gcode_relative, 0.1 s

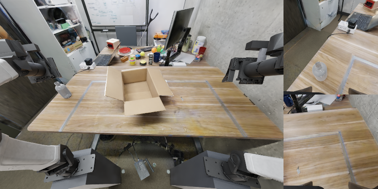R 331 -415 238, 75 -15 -65, -18 -98 2, 74. L 372 537 223, 76 36 -54, 43 -90 0, 74. Camera -45 25 542, 68 2 -73, 2 -100 -1

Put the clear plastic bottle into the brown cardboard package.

T2 G91 G1 X2.4 Y6.5 Z-3.3 A0.2 B-0.1 C0.7 S73.8
